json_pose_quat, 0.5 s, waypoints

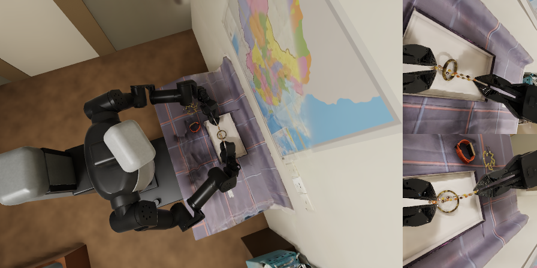R 498 -18 79, 16 69 -70, 98 -22 0, 6. L 494 111 79, 21 -68 -70, -95 -30 0, 6. Camera 294 -182 1309, 7 21 -98, 95 -32 0
{"right": {"position": [0.498, -0.018, 0.079], "rotation": [0.241, -0.720, -0.577, -0.301], "gripper": 0.006}, "left": {"position": [0.494, 0.111, 0.079], "rotation": [0.229, 0.744, -0.546, 0.311], "gripper": 0.006}}

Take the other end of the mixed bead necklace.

{"right": {"position": [0.498, -0.039, 0.057], "rotation": [0.226, -0.728, -0.582, -0.283], "gripper": 0.000}, "left": {"position": [0.494, 0.100, 0.057], "rotation": [0.215, 0.750, -0.551, 0.295], "gripper": 0.000}}
